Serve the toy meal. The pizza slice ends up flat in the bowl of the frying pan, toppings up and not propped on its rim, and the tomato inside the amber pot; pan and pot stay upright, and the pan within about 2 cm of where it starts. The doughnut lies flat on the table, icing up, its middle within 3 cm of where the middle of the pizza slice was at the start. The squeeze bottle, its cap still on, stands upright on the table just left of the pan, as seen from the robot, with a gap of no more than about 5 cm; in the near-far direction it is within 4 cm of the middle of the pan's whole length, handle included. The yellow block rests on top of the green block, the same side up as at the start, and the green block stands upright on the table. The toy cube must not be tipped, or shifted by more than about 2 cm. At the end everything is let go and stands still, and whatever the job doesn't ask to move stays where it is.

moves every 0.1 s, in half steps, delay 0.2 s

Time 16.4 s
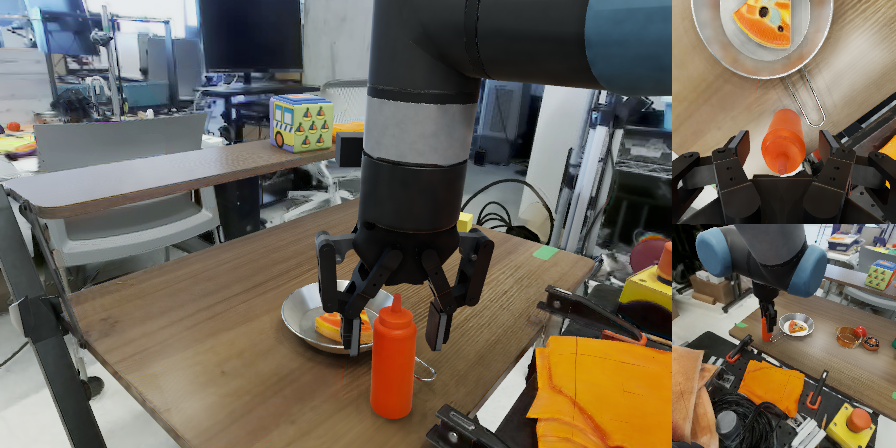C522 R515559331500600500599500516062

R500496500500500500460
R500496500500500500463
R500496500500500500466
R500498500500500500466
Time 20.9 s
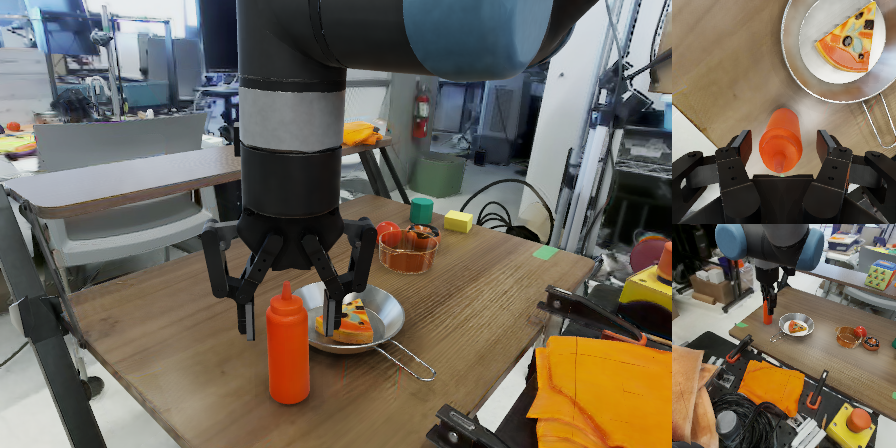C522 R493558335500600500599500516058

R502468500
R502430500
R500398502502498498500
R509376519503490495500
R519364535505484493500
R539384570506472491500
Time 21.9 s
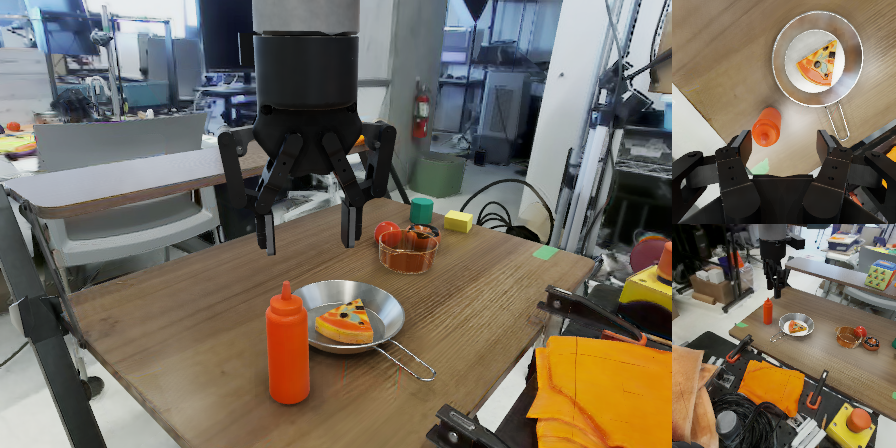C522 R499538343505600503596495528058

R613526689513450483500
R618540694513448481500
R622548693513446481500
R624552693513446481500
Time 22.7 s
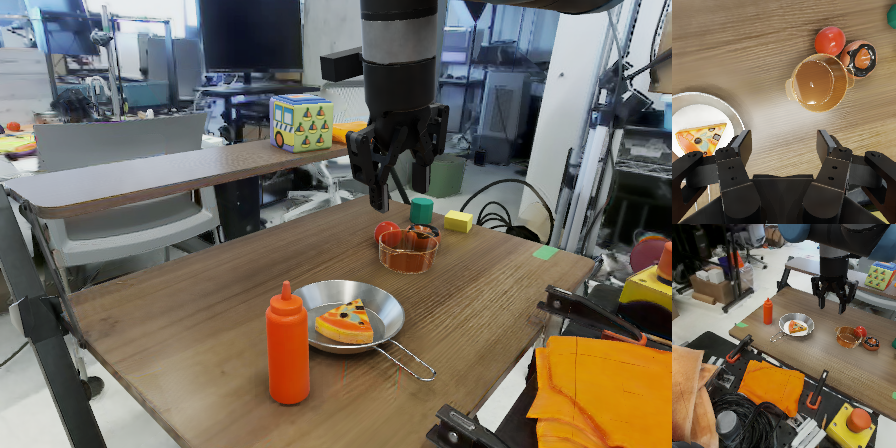C522 R524544385513598517576479562058

R623554695511454484500
R617550688510458486500
R610548681510464486500
R595540654508472488500
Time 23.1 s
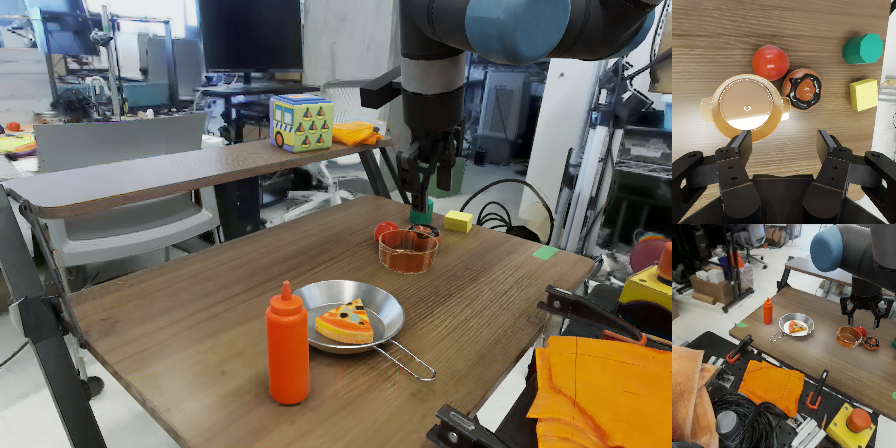C522 R540551411516595526558470576058

R578534630506478491500
R561526599503484493500
R544520575503490495500
R530514554502492498500
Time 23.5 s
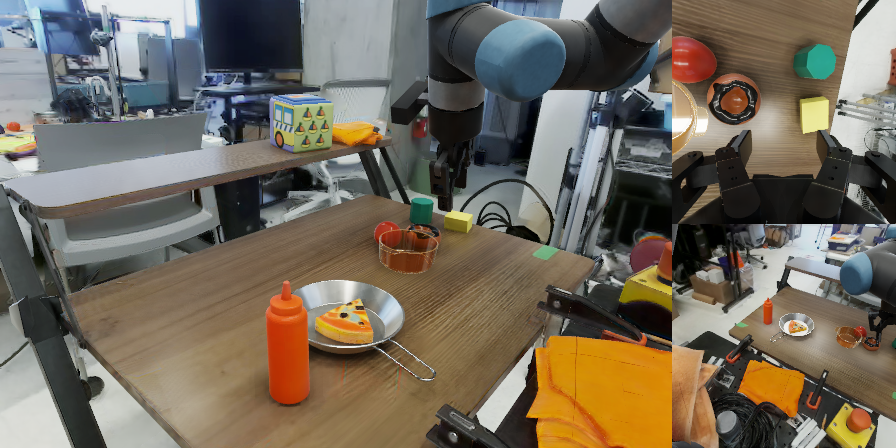C522 R550555427517594530548465581058

R519510537
R511506525
R507504517
R504502511
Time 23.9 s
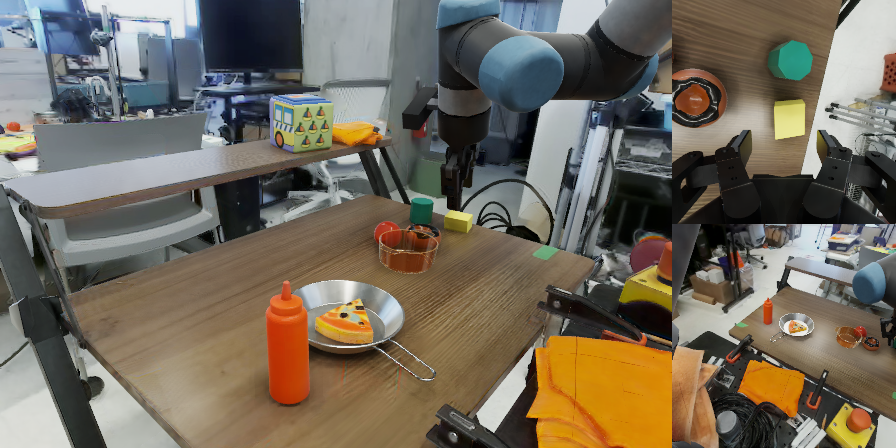C522 R555557434517593532544464582058

R501502508
R499500506
R499500504
R499500504
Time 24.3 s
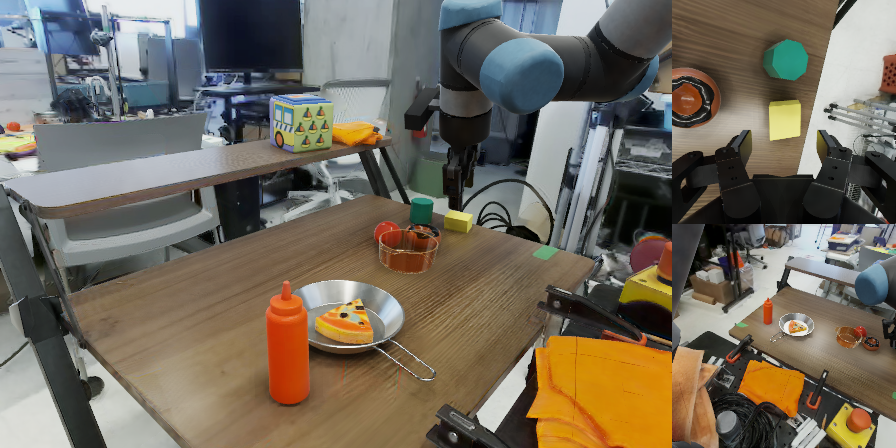C522 R555558435517593532544464582058

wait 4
R503514504
R503526508
R506544513
R508556519
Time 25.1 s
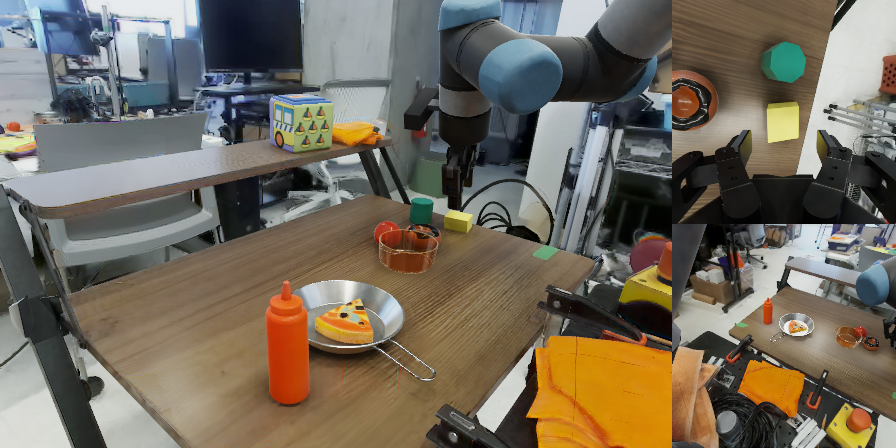C522 R555558436517593532544464582058

R508556519
R508554519
R507544515
R506534511
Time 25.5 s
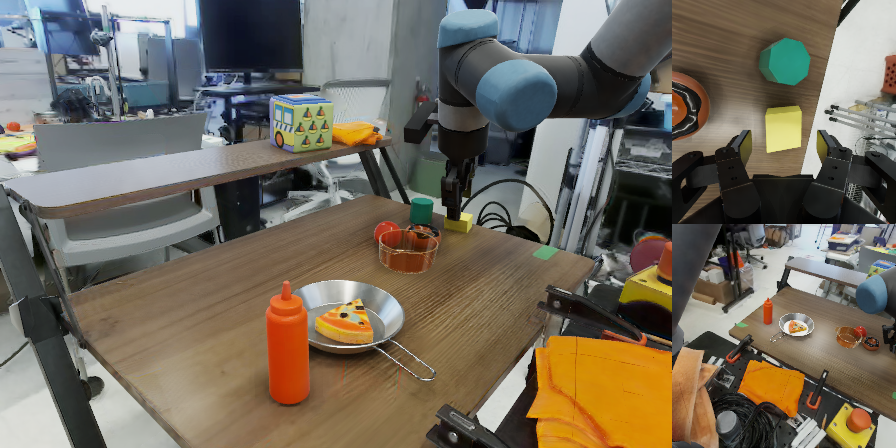C522 R556565438517593532544464582058

R504524509
R503518506
R503512504
R502506502
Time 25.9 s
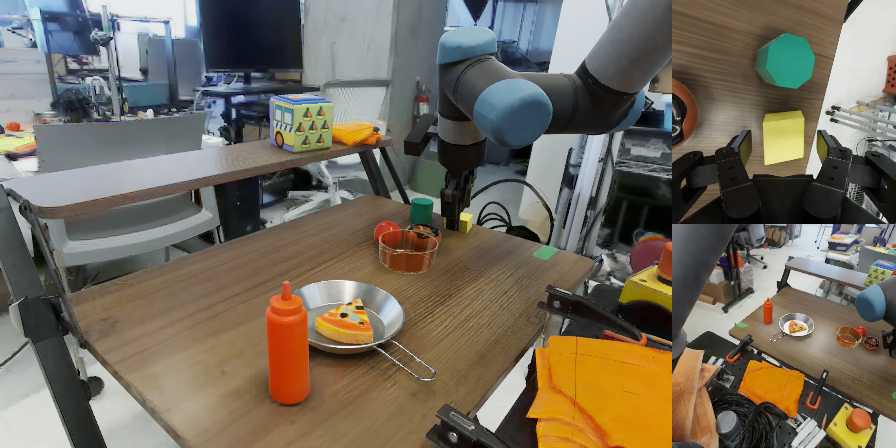C522 R557569439517593532544464582058

R500504502
hold
R500500500500500500460
R500500500500500500460
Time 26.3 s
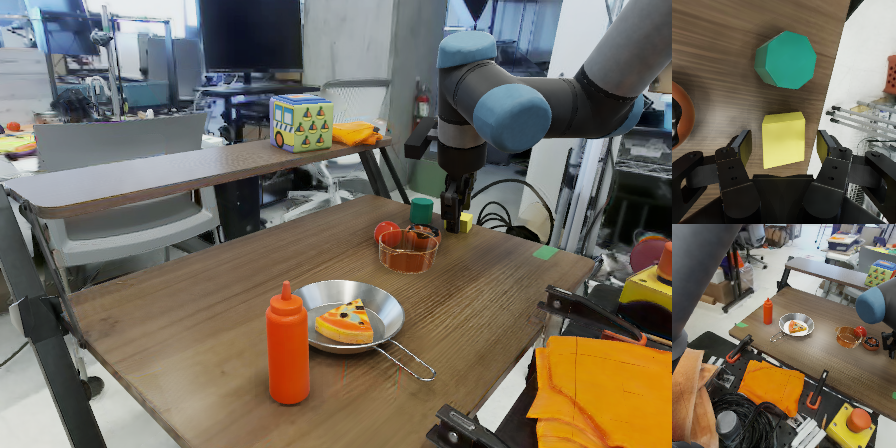C522 R557570440517593532544464582058

R500498500500500500460
hold
R500498500500500500460
R500498500500500500465
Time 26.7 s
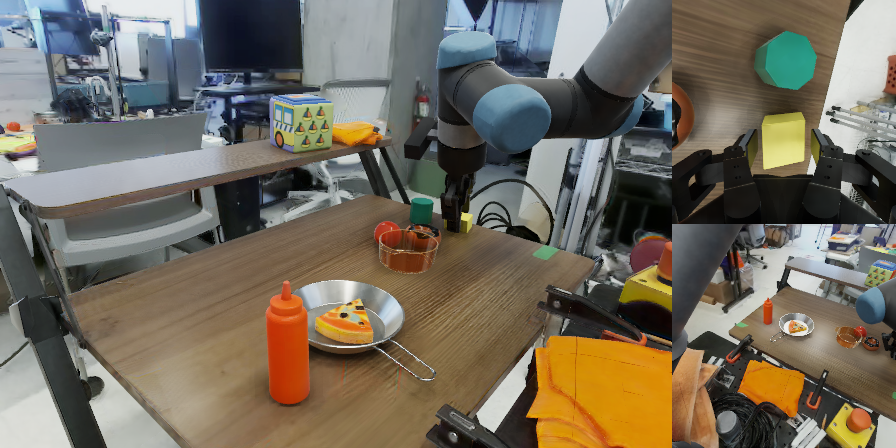C522 R557570440517593532544464582035

R500498500500500500466
R500498500500500500466
R500482500
R500466500500498500490
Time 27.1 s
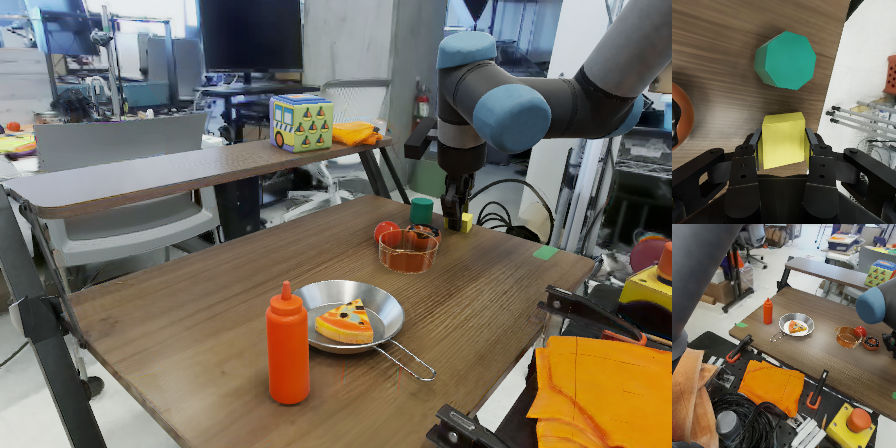C522 R557570440517593532544464582035

R491430504500488500490
R481400509500476500490
R455392522502466500490
R431394535502458500490
R416422540502458502490
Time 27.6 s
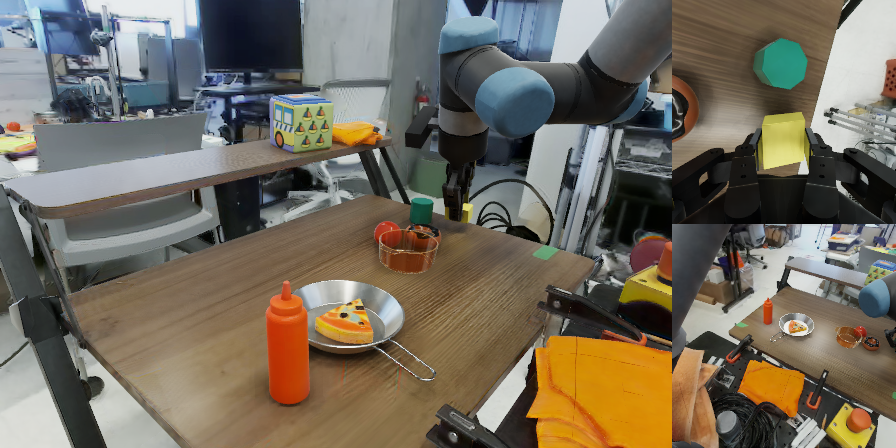C522 R556562440515593532539464585035

R408448543502462502490
R423476534500474502490
R440498527500482500490
R460512515500490500490
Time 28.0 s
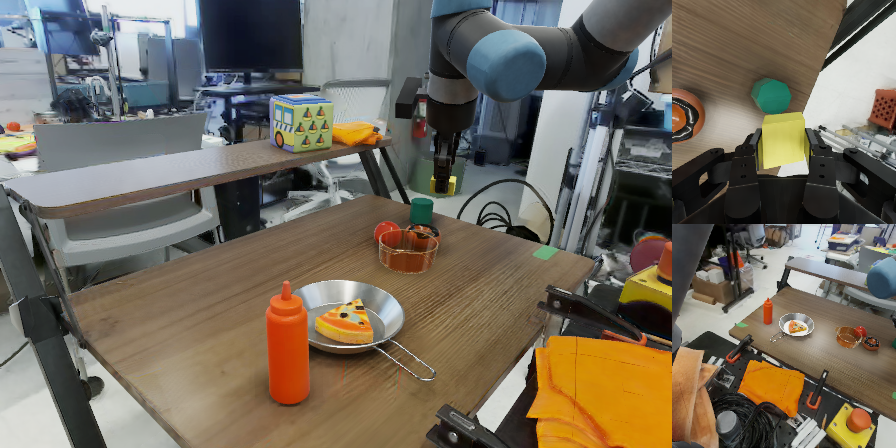C522 R548554444510593535526464589035

R475518509
R484516503
R490512500
R492508499
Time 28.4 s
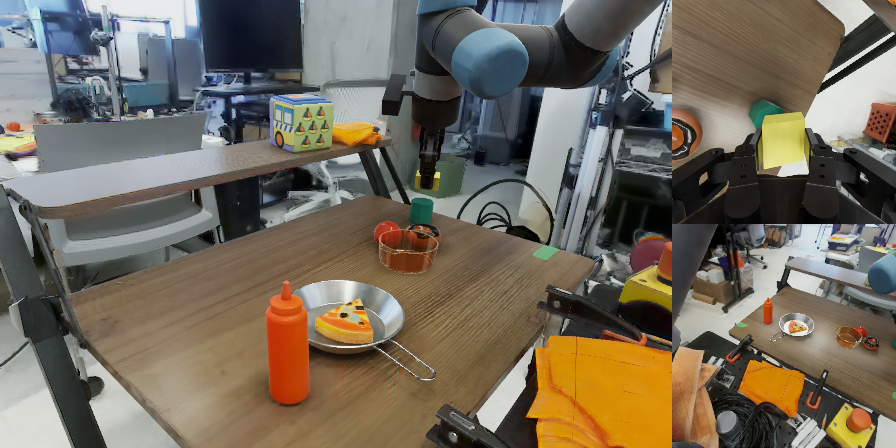C522 R542554447508593535521464591035

R494506499
R494504499
R496502501
hold
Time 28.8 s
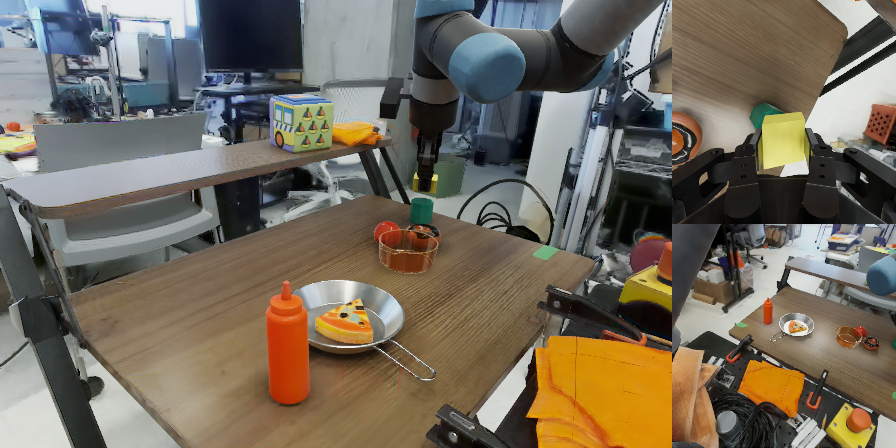C522 R542555447508593535521464591035

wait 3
R502508500
R502516500
R504522499
R504524499
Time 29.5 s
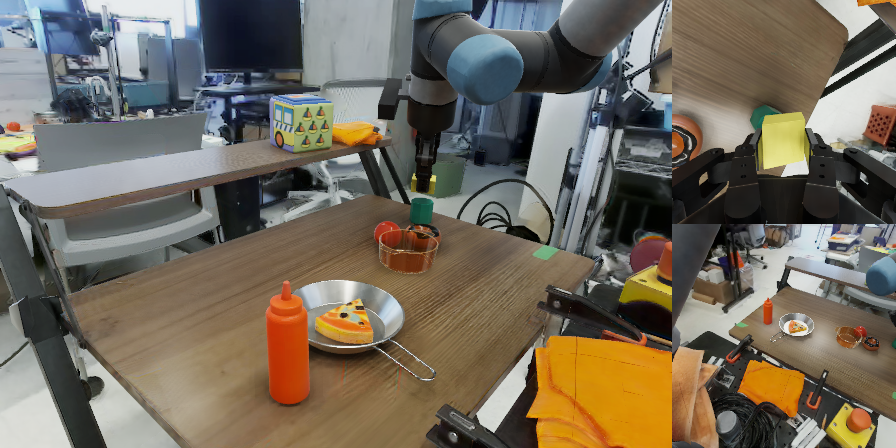C522 R541555447508593535521464591035

R504524497
R504522497
R503518495
R505514495
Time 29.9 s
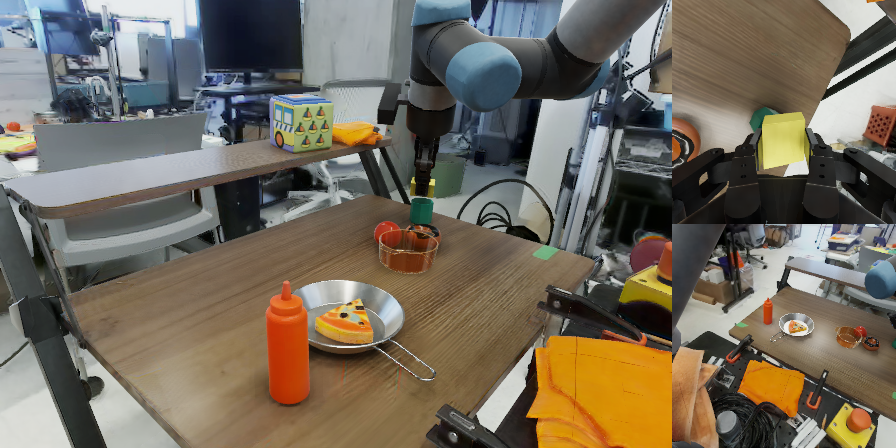C522 R541557448508593536521463591035

R505510495
R505508495
R505506495
R503506495
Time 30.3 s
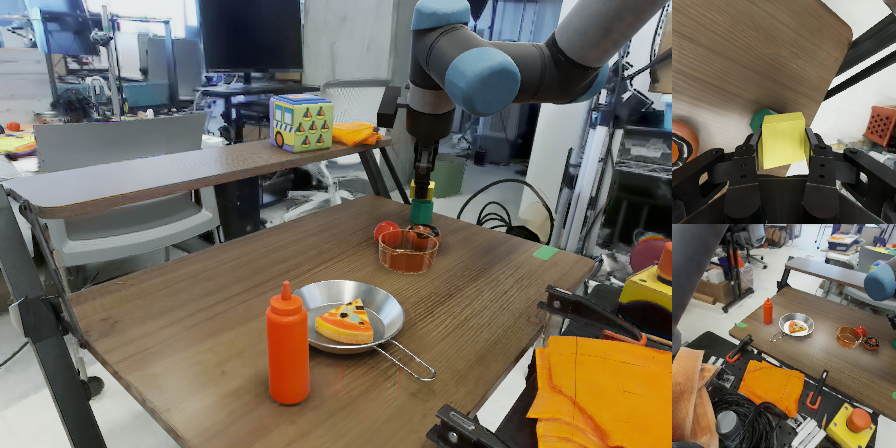C522 R541558448508593536521463591035

R504504497
hold
hold
hold
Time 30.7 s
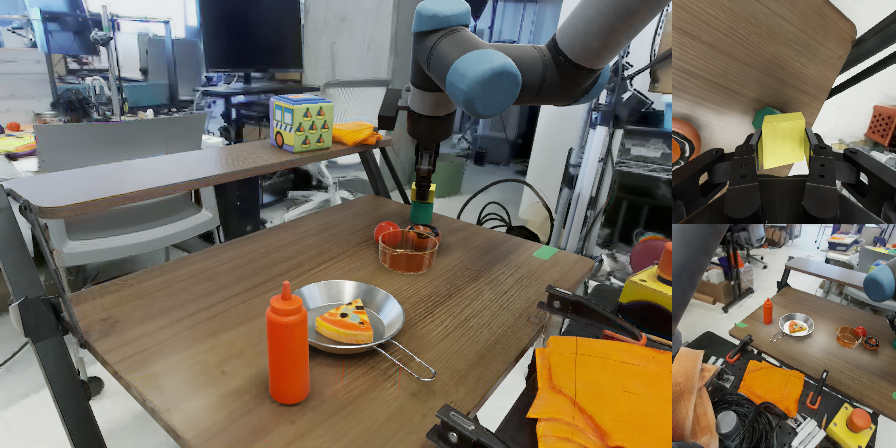C522 R542559447508593535521464591035

hold
R498498500500500500519
R498498500500500500519
R498498500500500500519
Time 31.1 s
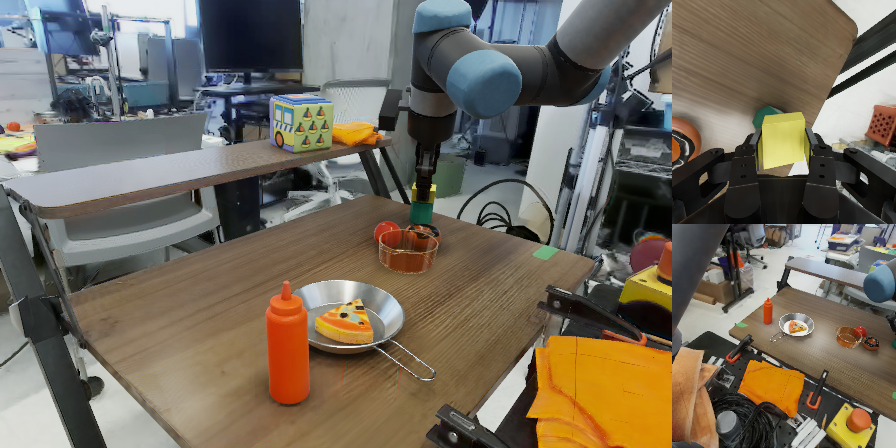C522 R542559447508593535521464591035

R498498500500500500519
R498498500500500500519
hold
hold
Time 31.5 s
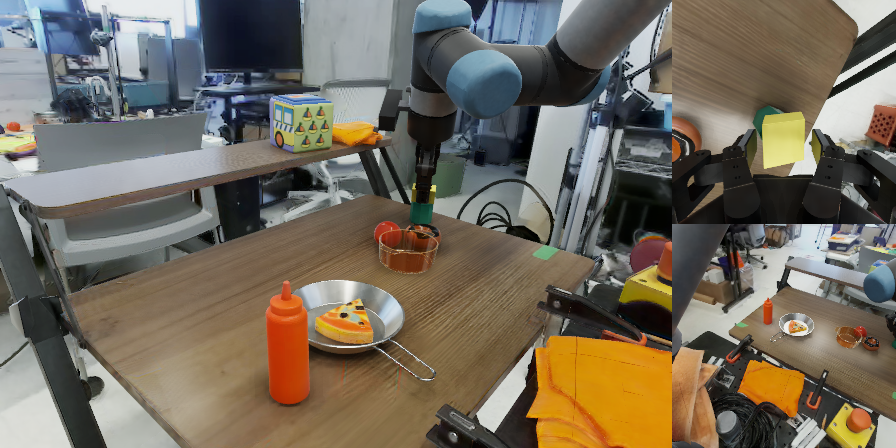C522 R542560447508593535521464591053

hold
R498496502
R498496502
R498496502
R498496502
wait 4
R499486496
R498474490
R496458476494484499500
R493446463489466496500
R492456443478438492510
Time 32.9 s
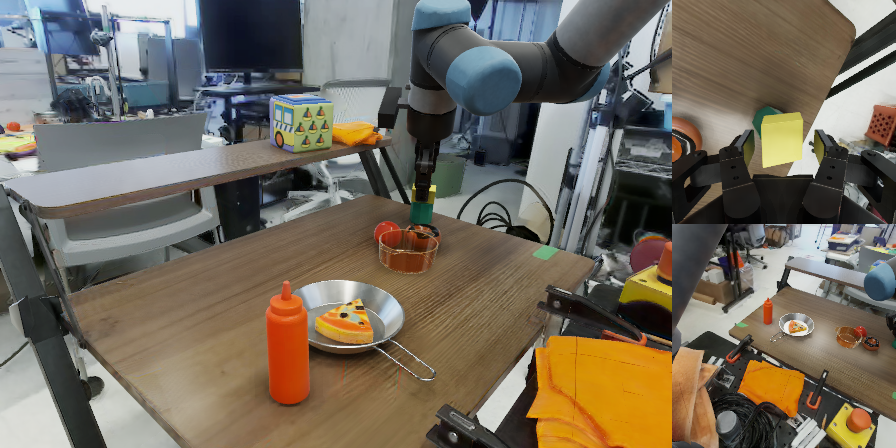C522 R541557447508593535521464591054

R491468428468414490510
R493484418461396489515
R494498412457386487515
R493510406455382488514
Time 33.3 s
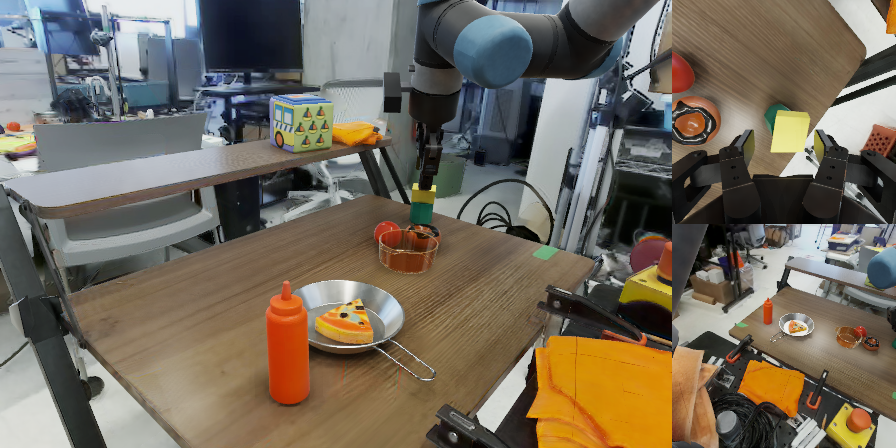C522 R540552442504595530499470596057

R494518401455378488510
R495528407461394489511
R495532418468410492509
R497534438479440496505
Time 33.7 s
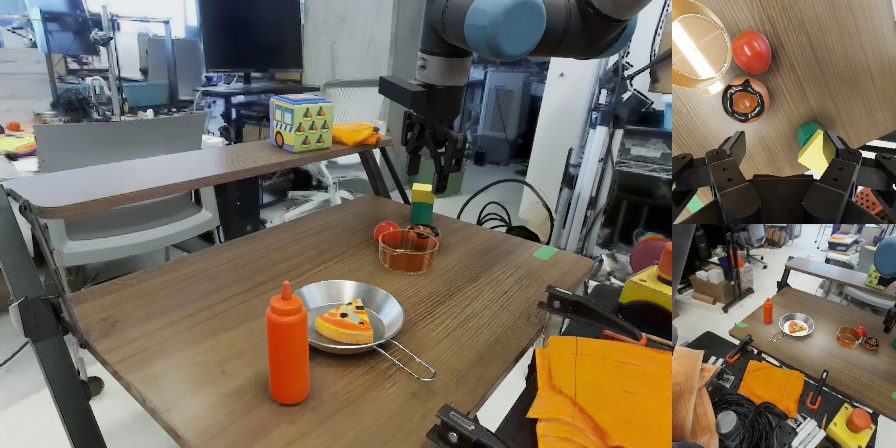C522 R538553430499600510447491585072

R496534456485462497500
R499530470492480499500
R500530478494490499500
R501526484496496499500
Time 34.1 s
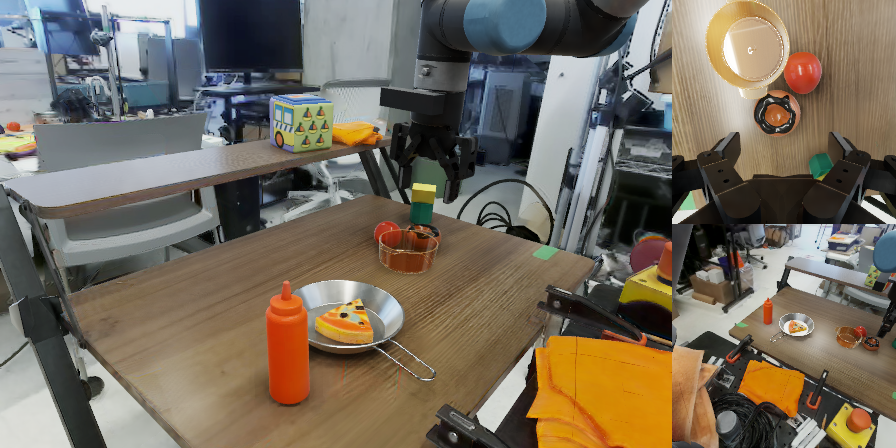C522 R538556424500600502428499570077

R502520487
R502518489
R502514489
R502514489
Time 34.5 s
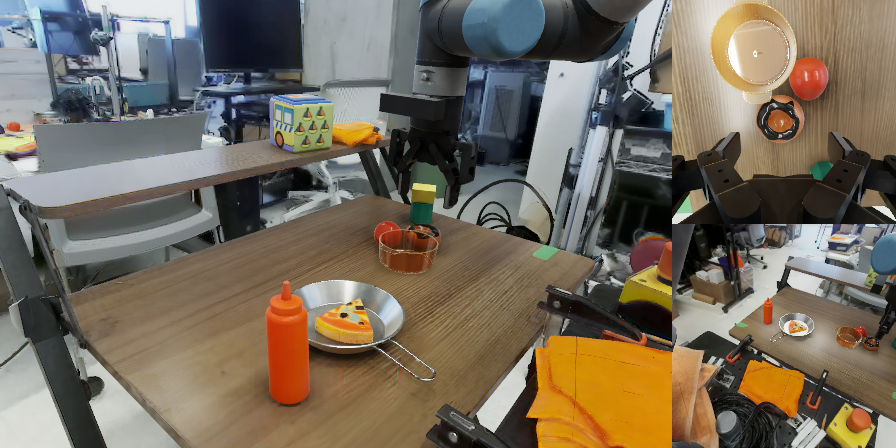C522 R538557423500600501427499569077

R503514491
R503512491
R503510493
R501506496
hold
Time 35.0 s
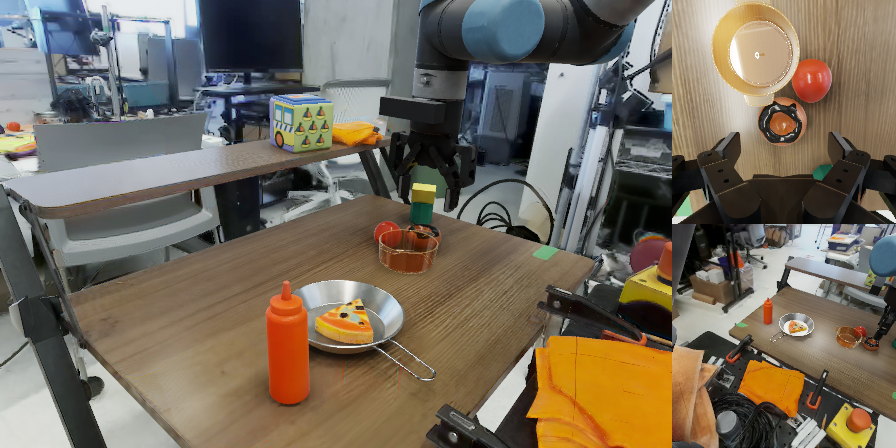C522 R538558422500600500427500569077

hold
hold
hold
hold
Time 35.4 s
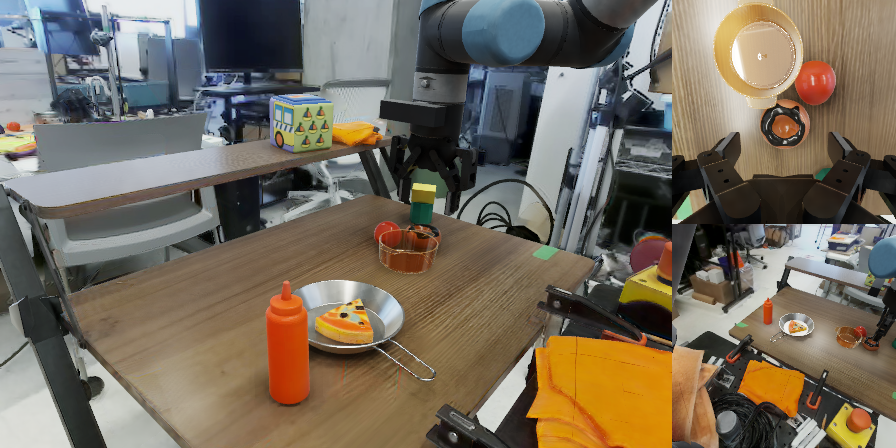C522 R538559421500600500427501568077

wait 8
R500512502
R500524502
R500546502
R502564500
R502568498
R503566495
R503556495
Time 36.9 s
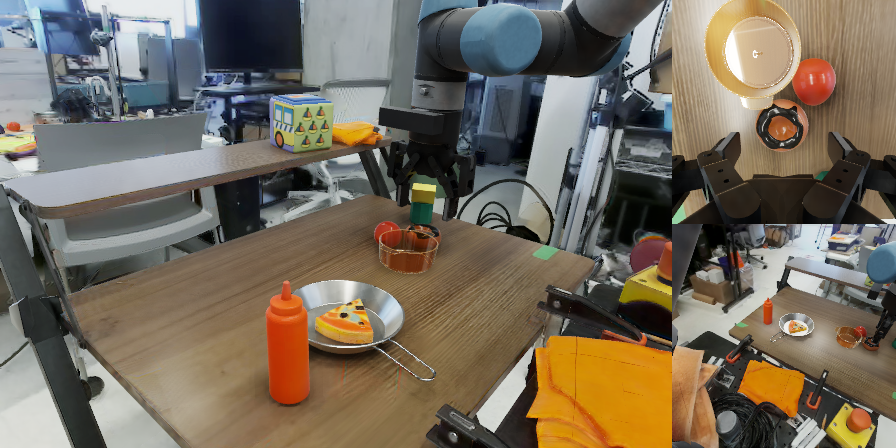C522 R538564422500600500427500568077

R503548493
R503538493
R505530493
R505522493
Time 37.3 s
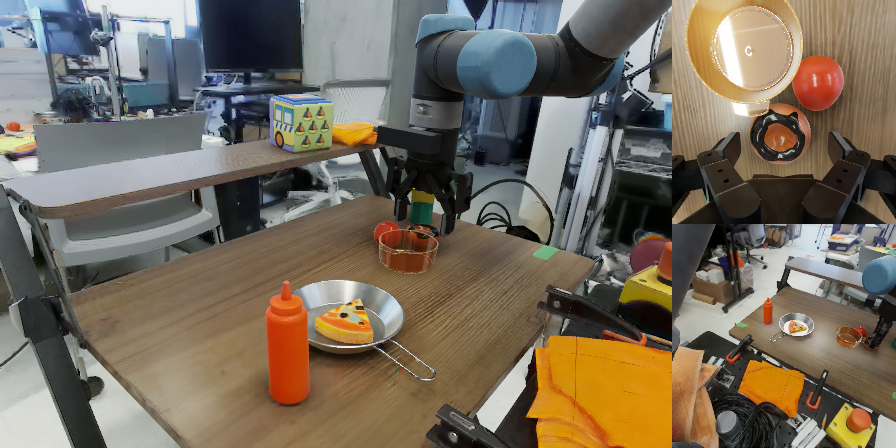C522 R538569422500600501427500568077

R505518493
R505514493
R505512493
R503510493498500500460
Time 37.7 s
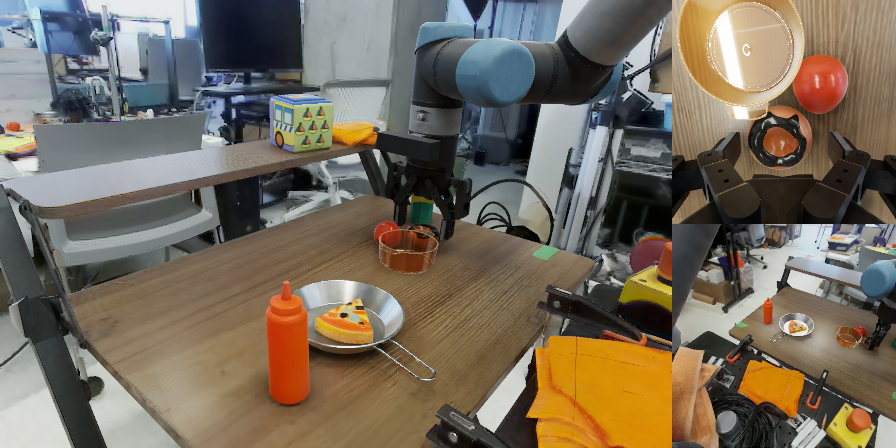C522 R538571422500600501427500568077

R503506495498500500460
R502502498500500500460
hold
R500498500500500500460
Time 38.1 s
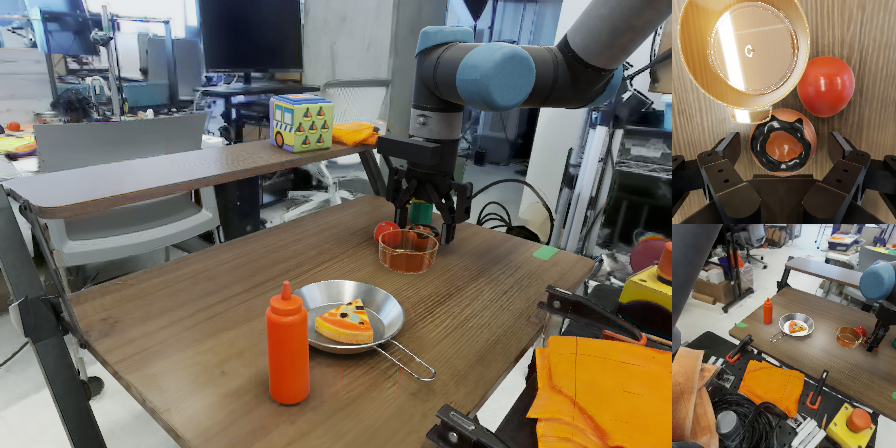C522 R538572421500600500427500568072

R500498500500500500460
R500498500500500500460
R500498500500500500460
R505492507
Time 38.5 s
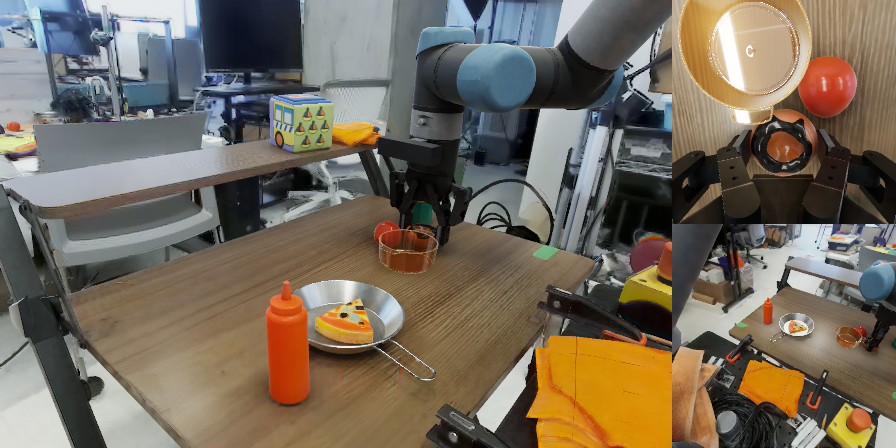C522 R538572421500600500427500568056

R509488515
R511466516
R511444516
R524420508
R536402499
R572412483
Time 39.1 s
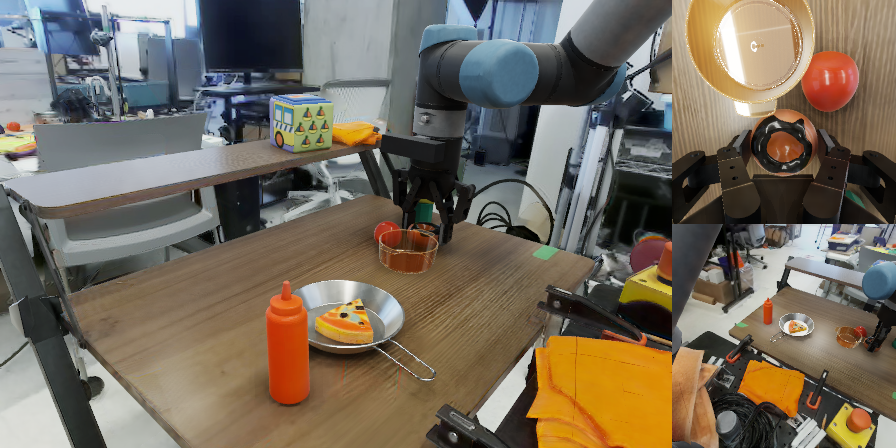C522 R540571422500600499427501568056

R604428467
R628462452
R643490446
R629514450
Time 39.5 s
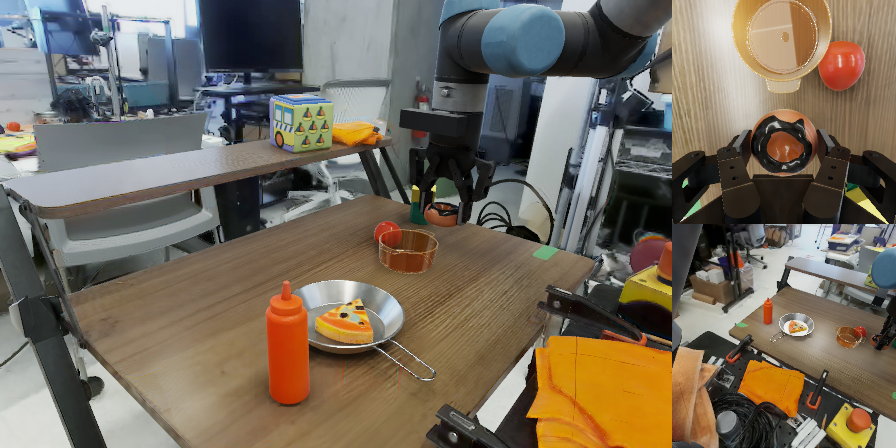C522 R547562420500600499427501568056

R612532455
R582540469
R557544479
R537540489
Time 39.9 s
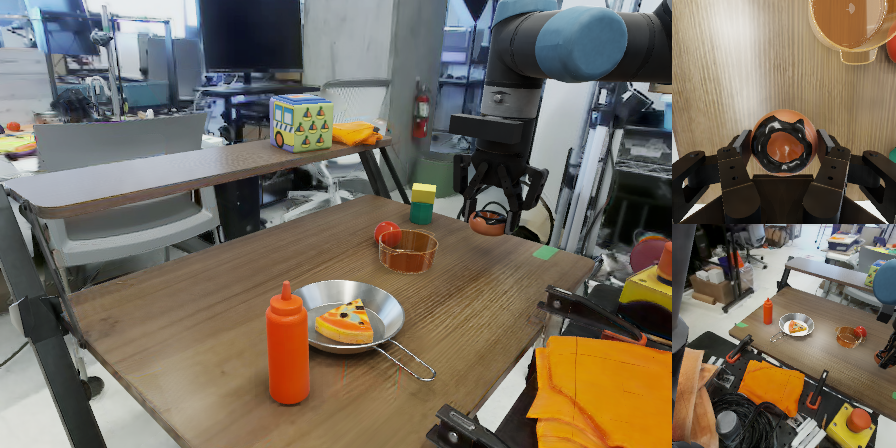C522 R564564413500600499427501568056

R521536494
R512530498
R504524501
R502518502
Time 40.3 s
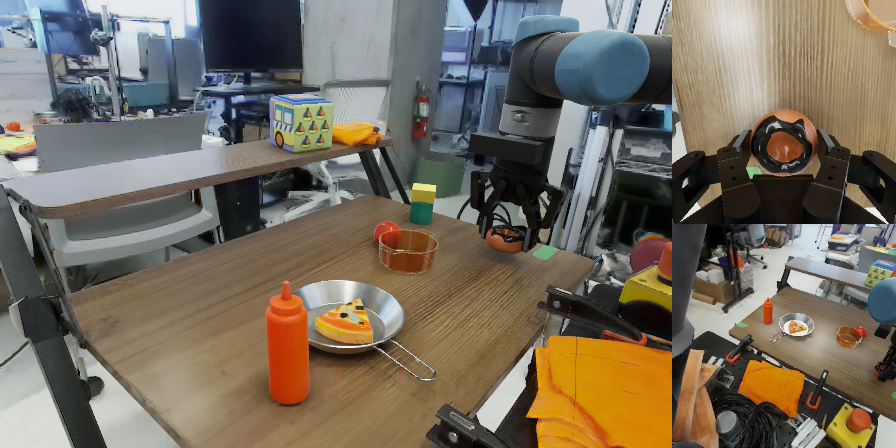C522 R568569411500600499427500568056

R500514502
R500508502
R500504502
hold
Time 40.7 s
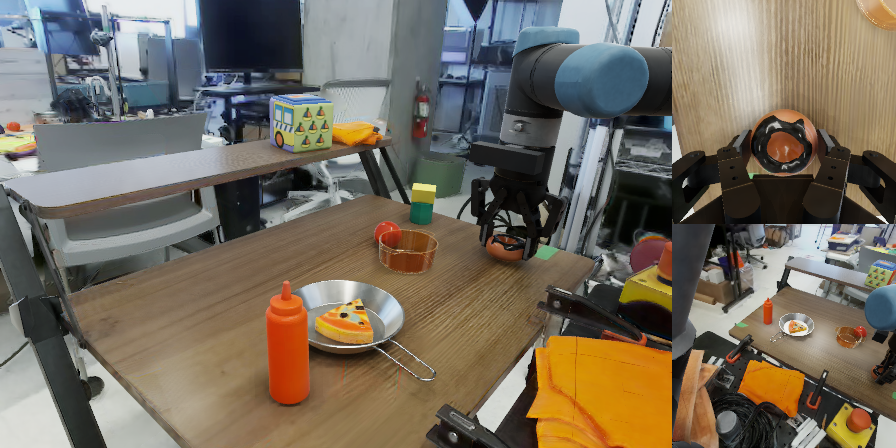C522 R569571411500600500427500568056

hold
hold
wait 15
R498498502500500500520
R498498502500500500520
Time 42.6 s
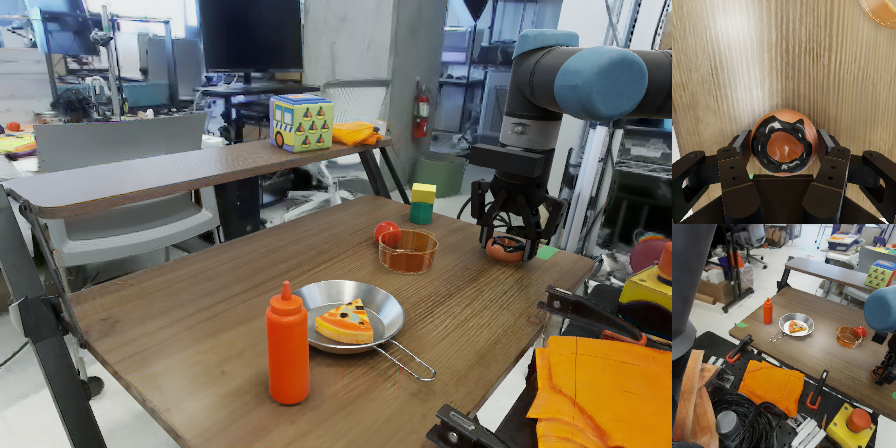C522 R569572411500600500427500568056

R500498502500500500520
R500498500500500500520
R500500500500500500520
R500500500500500500505
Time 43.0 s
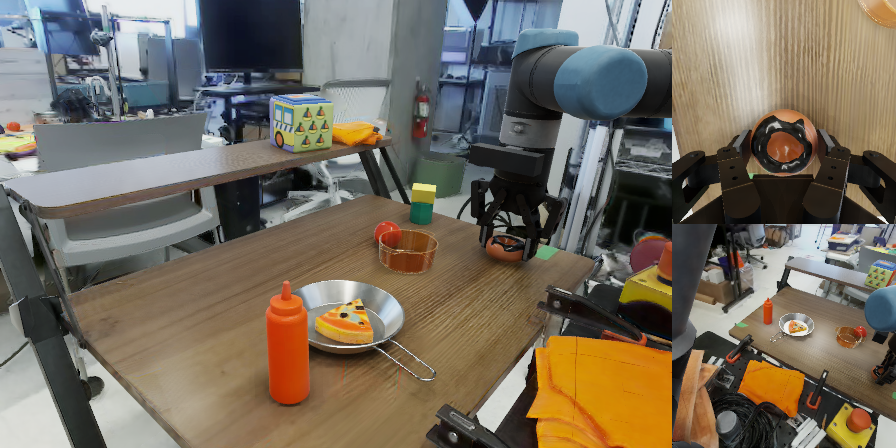C522 R569572411500600500427500568070

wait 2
R500486500
R500472500500498500500
R494438499500482500500
R489410498500468500500
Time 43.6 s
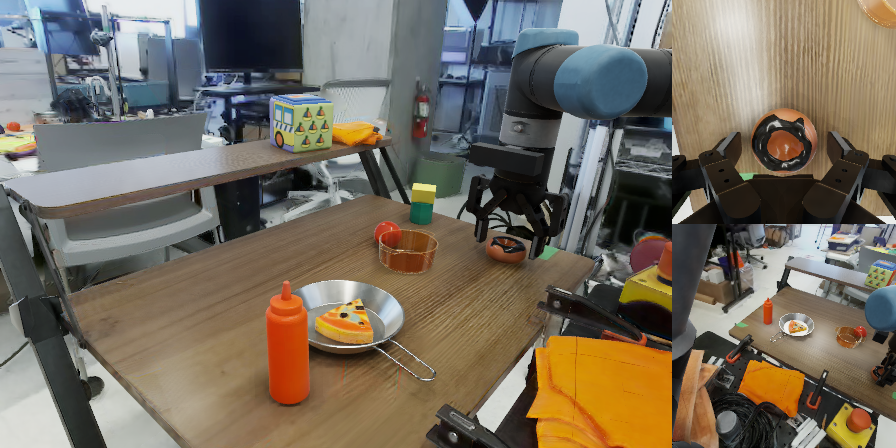C522 R569571411500600500427500568076

R471404495500448500500
R453404490500434500500
R421432490500422500500
R395460491500414500500
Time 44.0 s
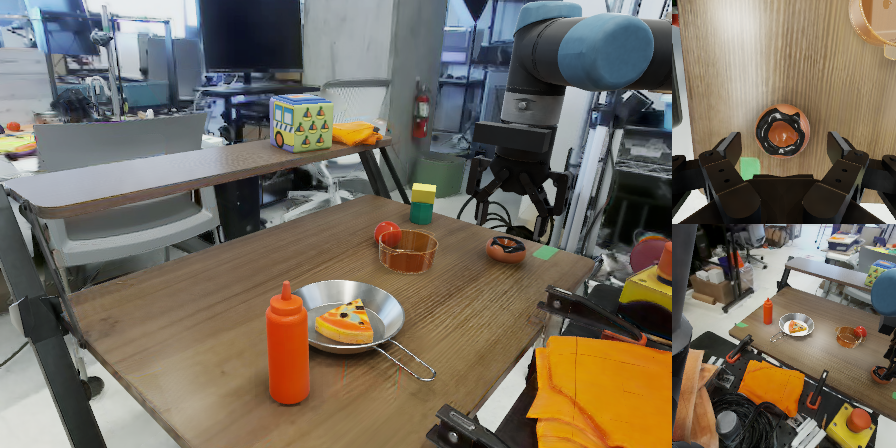C522 R567561411500600500418500557076

R359484505500400500494
R333500518500388500494
R324510530500392500493
R326516536500400500490
